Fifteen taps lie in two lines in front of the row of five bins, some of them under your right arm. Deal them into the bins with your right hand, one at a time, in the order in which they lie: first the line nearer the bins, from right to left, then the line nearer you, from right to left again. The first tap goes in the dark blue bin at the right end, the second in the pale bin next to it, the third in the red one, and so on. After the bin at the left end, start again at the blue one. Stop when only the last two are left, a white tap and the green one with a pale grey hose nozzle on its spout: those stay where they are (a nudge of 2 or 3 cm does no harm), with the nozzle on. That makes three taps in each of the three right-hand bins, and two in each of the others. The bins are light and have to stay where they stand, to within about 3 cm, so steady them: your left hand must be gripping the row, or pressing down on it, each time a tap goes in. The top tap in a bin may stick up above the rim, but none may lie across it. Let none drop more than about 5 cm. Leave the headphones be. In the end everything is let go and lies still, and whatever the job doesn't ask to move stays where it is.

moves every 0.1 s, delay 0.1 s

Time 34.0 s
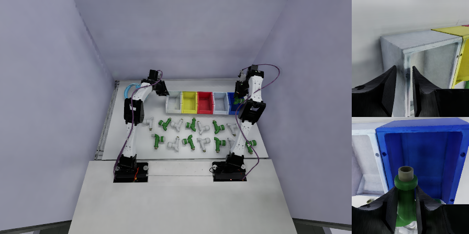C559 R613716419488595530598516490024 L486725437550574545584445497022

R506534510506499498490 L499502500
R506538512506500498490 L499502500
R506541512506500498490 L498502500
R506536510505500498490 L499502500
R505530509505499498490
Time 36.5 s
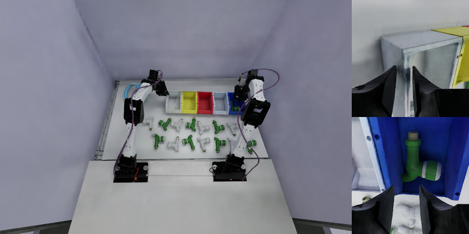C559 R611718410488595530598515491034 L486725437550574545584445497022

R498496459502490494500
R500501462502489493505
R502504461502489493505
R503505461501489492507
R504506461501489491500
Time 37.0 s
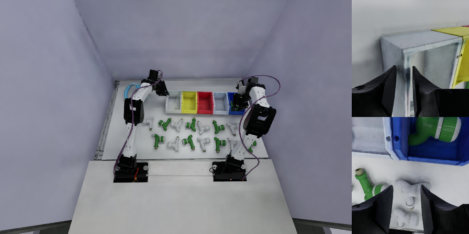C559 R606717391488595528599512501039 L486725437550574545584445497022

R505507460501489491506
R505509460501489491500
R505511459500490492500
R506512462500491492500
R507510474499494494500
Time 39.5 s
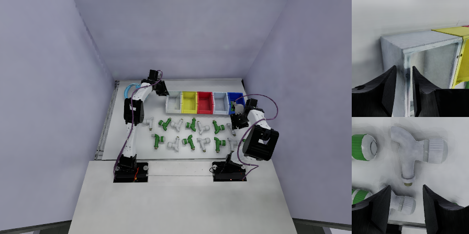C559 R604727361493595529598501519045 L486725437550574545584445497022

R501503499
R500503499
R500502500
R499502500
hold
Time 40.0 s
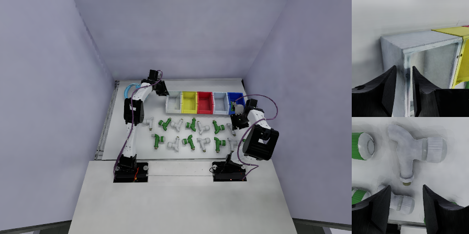C559 R604727360494596528598501519045 L486725437550574545584445497022

hold
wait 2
R501508501501500500500
R502517502503500499500
R501527501
R502532501502501500500
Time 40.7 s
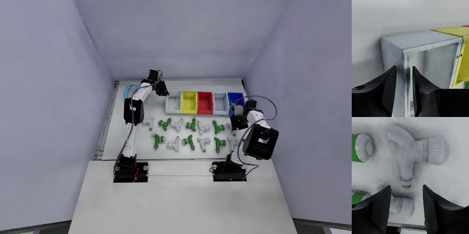C559 R604731360494596528598501519045 L486725437550574545584445497022

R502527503
R503522505502501499500
R502514505
R501510504501500500500
R501506503501500500466
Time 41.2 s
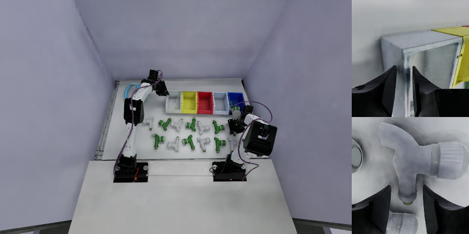C559 R604741358494596527598501518045 L486725437550574545584445497022

R501503502501500500466
R499503501500500501475
R498503500500500501485
R498503500500500501485
R498503500500500501485
R498493500
R498484500
R495471506499501502490
R492459512
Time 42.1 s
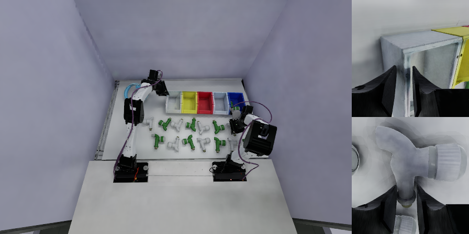C559 R605741358495596527598500518027 L486725437550574545584445497022

R490450524501503502490
R486450530502504503490
R482455529500506504490
R481461528498508505490
R479468528496509505490
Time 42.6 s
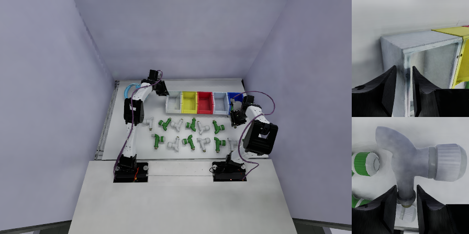C559 R602726369494596529599502517027 L486725437550574545584445497022

R479470529496509505490
R479470531496509505490
R479471533497510505490
R479473535497510505490
R478475535497510505490
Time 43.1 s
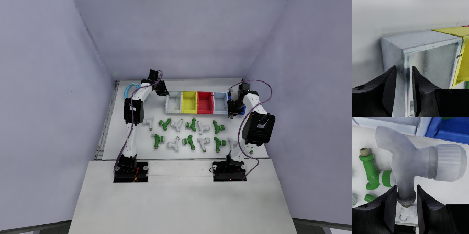C559 R596718382491596526599507510027 L486725437550574545584445497022

R477479535497509505490
R477481535497509505490
R482485522498507504490
R483488519498507503490
R484490516498506503490
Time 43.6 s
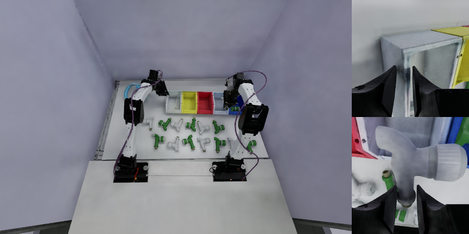C559 R589714397489596524599511502027 L486725437550574545584445497022

R484489521499505503490
R486491519500504502490
R488492513500504502490
R489493510500504502490
R490492510501503502490
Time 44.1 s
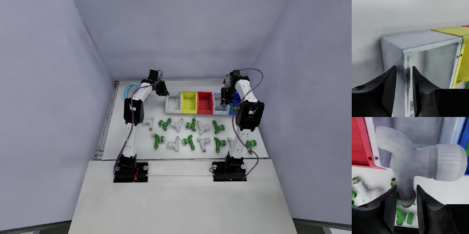C559 R586714403488597522599513498027 L486725437550574545584445497022

R490493511501503502490
R490493511
R490492511
R490492511
R491491508
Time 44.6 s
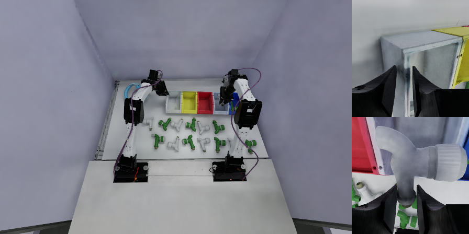C559 R584716406488597522599514496027 L486725437550574545584445497022

R492491506
R493490503
R494489503
R494489503
R494489503
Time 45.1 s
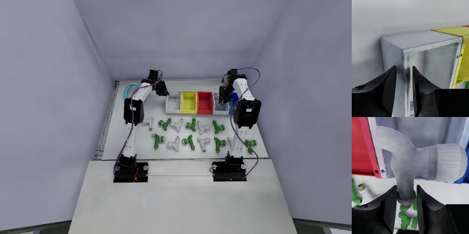C559 R584716407487597522599514495027 L486725437550574545584445497022

R494491503
R496494501
R498497499
hold
hold
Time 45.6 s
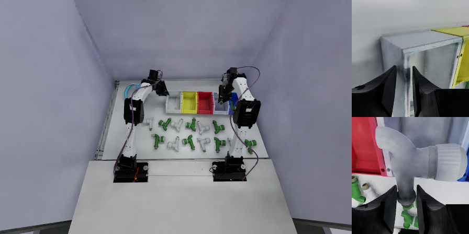C559 R582714408487597523599514495027 L486725437550574545584445497022

hold
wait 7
R503504501498496496490
R506510501494492493490
R506521504494491492490
R505535504494491492490
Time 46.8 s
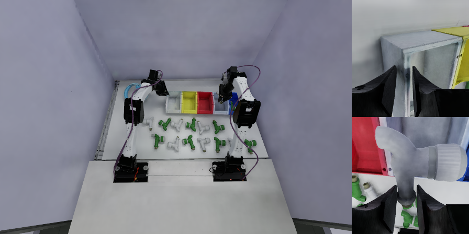C559 R582713410487596523599514497027 L486725437550574545584445497022

R503547498494493494490
R503551498496496495490
R504553498497497496490
R505551500498498496490
R504545501499498496490
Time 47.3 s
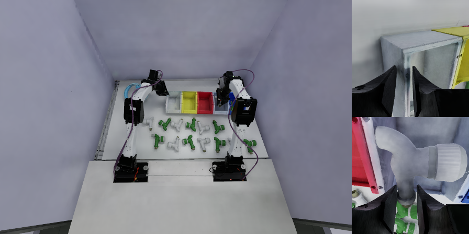C559 R582725409489598518599511501027 L486725437550574545584445497022

R504541500499498496490
R504536497498498496490
R504532495497498496490
R504526495497498497514
R503522494496498497509
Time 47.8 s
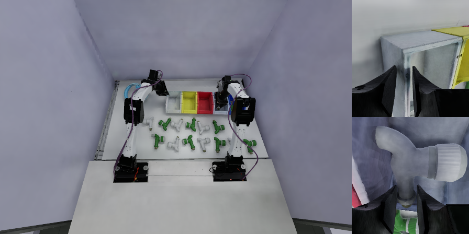C559 R582734409489598519599511501027 L486725437550574545584445497022

R503519494496498497508
R503518492496498497500
R503518492496498497500
R503518492495498497500
R503507492495498497500
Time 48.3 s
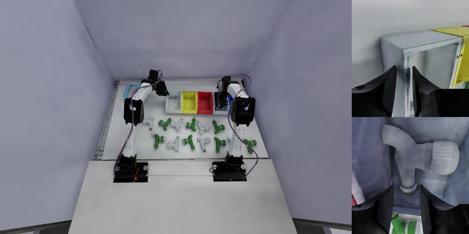C559 R583735410490598519599510501036 L486725437550574545584445497022

R502492493496498497500
R500467495
R499446497
R499439498
R500444493
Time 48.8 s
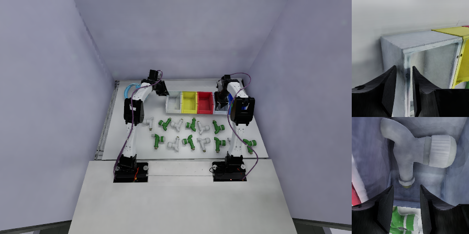C559 R583730410492598516600508503036 L486725437550574545584446497022

R499460477
R497468467498499500500
R495474457501498499500
R493475452505497498500
R493477456510496497500
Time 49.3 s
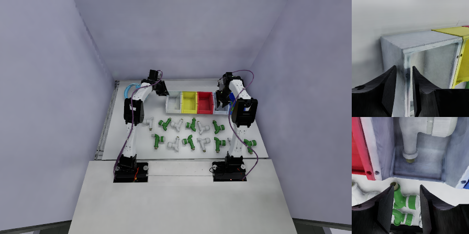C559 R582722400492599511600508503036 L486725437550574545584446497022

R493481463513495497500
R494488467514495497500
R495494468513495497500
R495498468512495497507
R495499471512495497507
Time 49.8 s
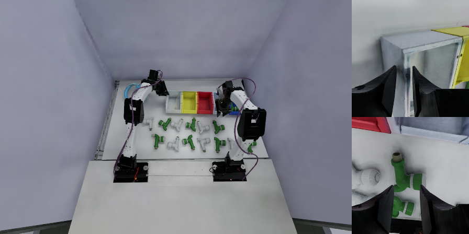C559 R579720381493598517599505510036 L486725437550574545584446497022

R497497483511497498506
R498499488509498498500
R499501491508500499500
R499504488506500499500
R498502487505500499500
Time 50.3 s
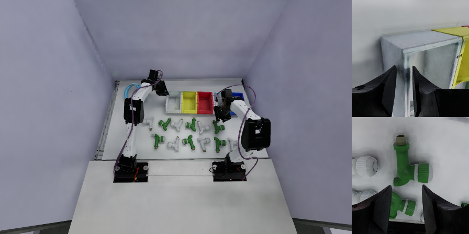C559 R577723371495597523599502515042 L486725437550574545584446497022

R499497495505501499500
R499498499505501500500
R500500501505502500500
R500503499504502500500
R500502499504502500500
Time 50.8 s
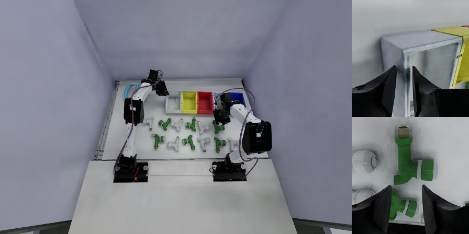C559 R576726367495597524599501517042 L486725437550574545584446497022

R500501500504502500500
R500501500504502500500
R500500500504502500500
R500497501504502500500
R500494503505502500500
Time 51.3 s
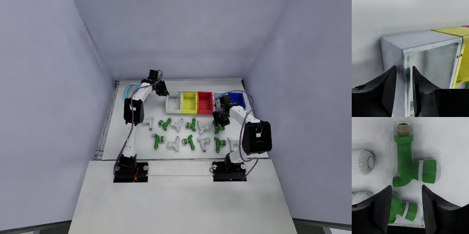C559 R576729366495597524599501517042 L486725437550574545584446497022

R500493503505502500500
R500493503504502501500
R500494502503502501500
R500495501503502501500
R500497501
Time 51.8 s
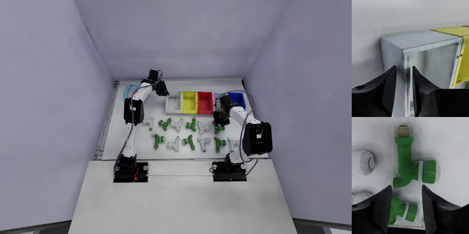C559 R576728366495596526599500517042 L486725437550574545584446497022

hold
hold
hold
hold
R498502508
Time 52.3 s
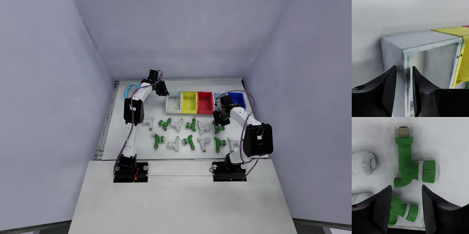C559 R576728367495596528599501515042 L486725437550574545584446497022

R496504517
R494508528500499500500
R492510538
R492512536504499500500
R493515528505499500500
R496519517504499500500
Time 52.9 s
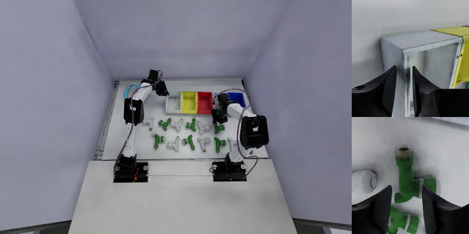C559 R575733374495596526599501516042 L486725437550574545584446497022

R498524511
R499527504
R500526500
R499519500499499499500
R499515501
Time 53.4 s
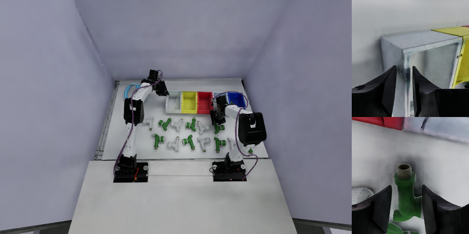C559 R574740376495596528599501516042 L486725437550574545584446497022

R499510501499499499468
R500509500498499499468
R500507499498499499477
R499507499498499500486
R499507499498499500486
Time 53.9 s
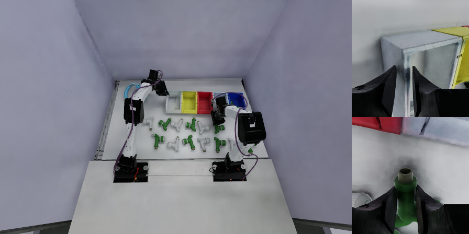C559 R574741376495595529599500516025 L486725437550574545584446497022

R499507499498499500486
R499498499
R499489499
R496478504498500500490
R494468510498501501490
R490460521499503502490
R488459526499505503490
R487463525497506503490
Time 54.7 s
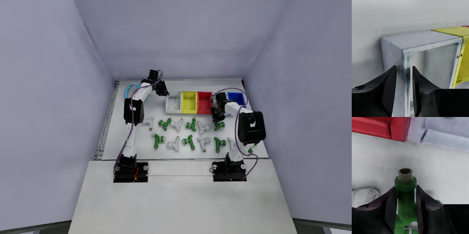C559 R573734381495595530599501515025 L486725437550574545584446497022

R486467522496507504490
R485469522495508504490
R485470523496509505490
R484471525496510505490
R483472525496510506490
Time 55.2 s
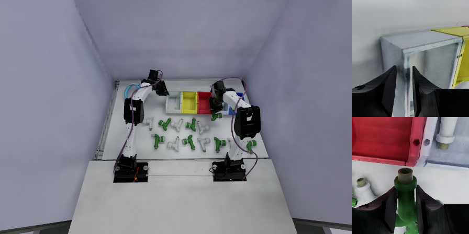C559 R568723394494595530600504506025 L486725437550574545584446497022

R482474526496510506490
R482475527496510506490
R480478527496509506490
R481480526496509506490
R485485515496507505490
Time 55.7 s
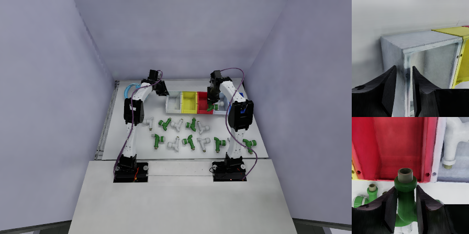C559 R563716409493595530599509494025 L486725437550574545584446497022

R487489511496506505490
R488491508496505504490
R488491512497504504490
R489492509498503503490
R490493504498502503490
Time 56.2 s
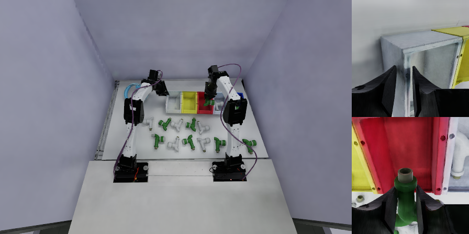C559 R559715418492595529598512487025 L486725437550574545584446497022

R492494501498502503490
R492493503499501503490
R492494505499501503490
R492494505
R492494504
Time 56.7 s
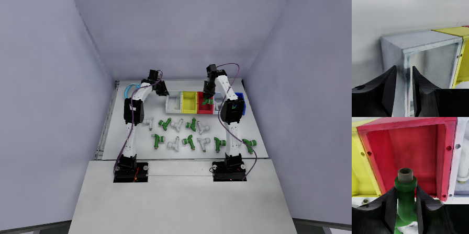C559 R557717421492596528598513484025 L486725437550574545584446497022

R493494501499501503490
R494493499
R495492497
R495490497
R495490498
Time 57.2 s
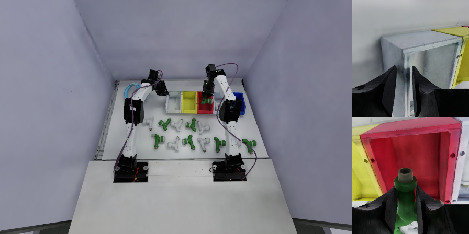C559 R556718423492596527598513483025 L486725437550574545584446497022

R496490498
R496490498
R496492498
R497495497
R498497498
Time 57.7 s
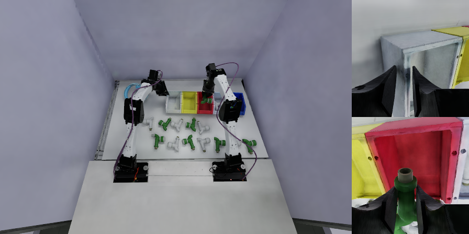C559 R555716422491596528597515483025 L486725437550574545584446497022

R499498499
R500498500
R501498501
R501498501
R501498501
R501498501
R501498501
R501498501
R501498501
R501498501
R499507503501503500490
R497515506500505500490
R497528507501505500490
R497536507502503500490
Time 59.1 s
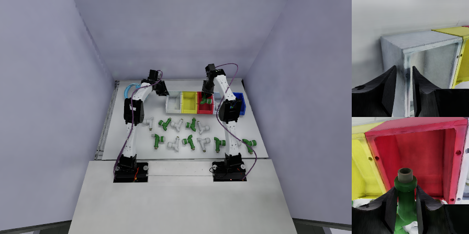C559 R554718422490596527597516481025 L486725437550574545584446497022

R498546503501501499490
R499540504502501499490
R498525507505500500490
R498517508506500500490
R499513505505500500490
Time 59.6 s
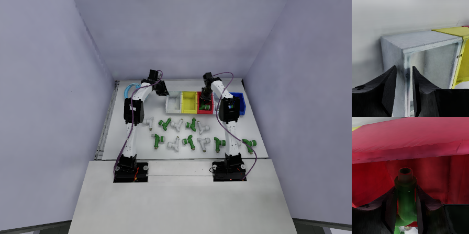C559 R554736421491597522597514479025 L486725437550574545584446497022

R500510501503500499490
R500503501503500499514
R500497502503500499510
R500497502503500499509
R499497501
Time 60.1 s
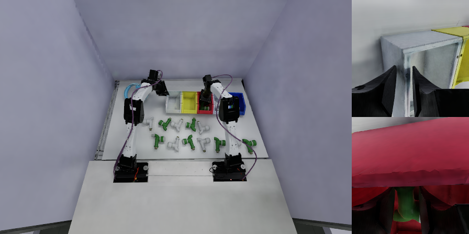C559 R555740421491597523597514479033 L486725437550574545584446497022

R499497500
R498497500
R498487500
R499477500
R499459500
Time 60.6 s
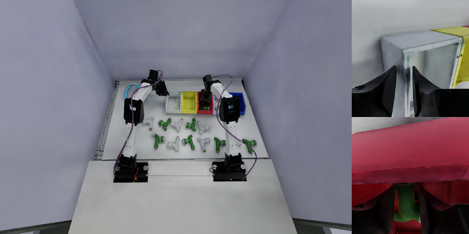C559 R555740421491597524597514479033 L486725437550574545584446497022

R498442500
R499439498
R501449491
R503473474493499498500
R503486463492498497500
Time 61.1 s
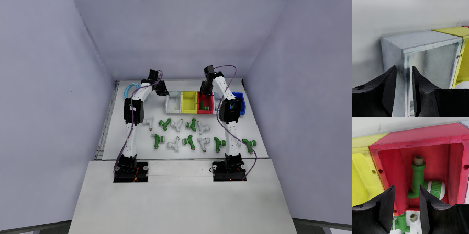C559 R553720425490594532597517480033 L486725437550574545584446497022

R501495453493496496500
R499495450496493496500
R497494455500490495500
R497495462504488495500
R499501465504486493500
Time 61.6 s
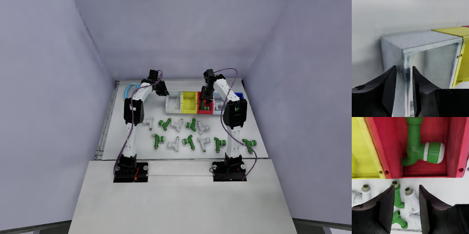C559 R551716406491597523598513484033 L486725437550574545584446497022

R500506464504485492500
R501508464504484492500
R501509464504484492500
R501509464504484492505
R501510465504485492505
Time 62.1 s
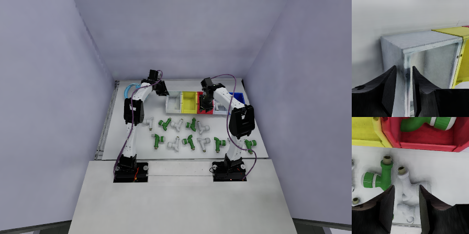C559 R549717388491596525600508501034 L486725437550574545584446497022

R501513465503486492500
R502514467502487492500
R503512478502491494500
R504513483501494495500
R505514486501496495500
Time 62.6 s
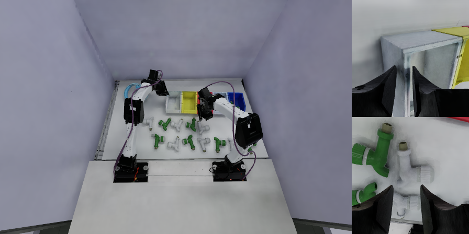C559 R547719373492596527599504516038 L486725437550574545584446497022

R505515485500497495500
R504514486500498495500
R504510492500499496500
R504511496500500497500
R505513498500501497500
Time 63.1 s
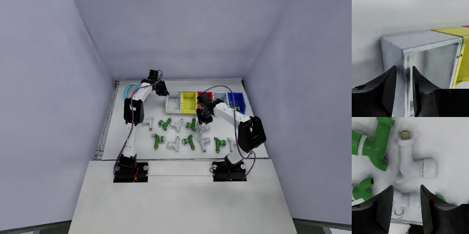C559 R547722368492596527598502520038 L486725437550574545584446497022

R505515497499501497500
R505515496499501496500
R504514497499500497500
R504513498499500497500
R505510499499501497500
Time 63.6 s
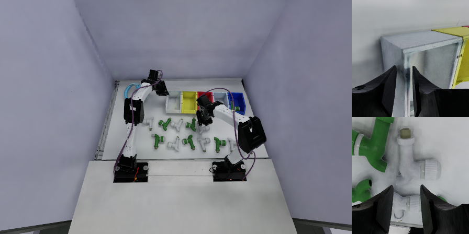C559 R547726366492596528598502520038 L486725437550574545584446497022

R504508500499501497500
R504507500499501497500
R505507499499500497500
R505507498499500496500
R506507498499500496500
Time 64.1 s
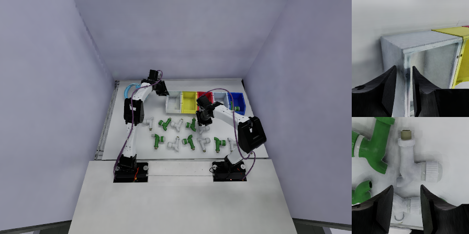C559 R547726367492596528598502520038 L486725437550574545584446497022

R505506499499500497500
R504505499
R503504499
R502503500
R502503500
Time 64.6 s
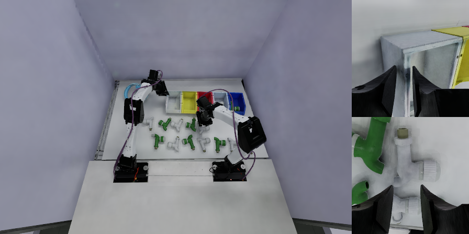C559 R548727366494596528598500520038 L486725437550574545584446497022

R501503500
R501503500
R500502499
hold
hold
hold
